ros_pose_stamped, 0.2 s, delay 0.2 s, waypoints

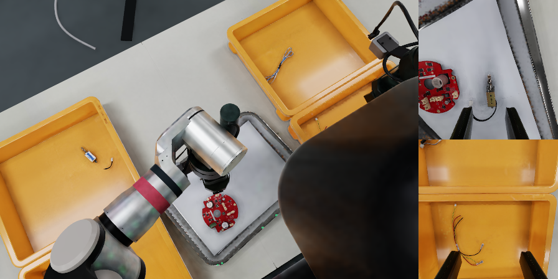R 228 -404 174, 16 -4 -99, -1 -100 4, 65. L 281 20 59, -6 2 -100, 98 -19 -7, 34. Camera 163 94 851, 23 -14 -96, -51 -86 0
right_pose: {position: {x: 0.2281, y: -0.4039, z: 0.1737}, orientation: {x: 0.997, y: -0.004, z: 0.080, w: 0.021}}
right_gripper: {position: 0.0654}
left_pose: {position: {x: 0.2814, y: 0.0196, z: 0.0594}, orientation: {x: -0.772, y: -0.635, z: 0.019, w: 0.027}}
left_gripper: {position: 0.0345}

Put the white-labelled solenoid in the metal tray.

left_pose: {position: {x: 0.3057, y: 0.0460, z: 0.0992}, orientation: {x: -0.809, y: -0.588, z: 0.005, w: 0.022}}
left_gripper: {position: 0.0351}
